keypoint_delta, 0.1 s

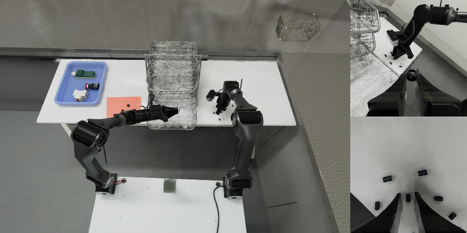R 264 952 568, -1 100 2, 52 -1 85, 16. L 4 799 467, 94 19 27, 33 -56 -76, 14. Camera 978, 0 88 48, 100 0 0

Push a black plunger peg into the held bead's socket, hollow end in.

R500514500497499494502500502 L500500500496508510505492489
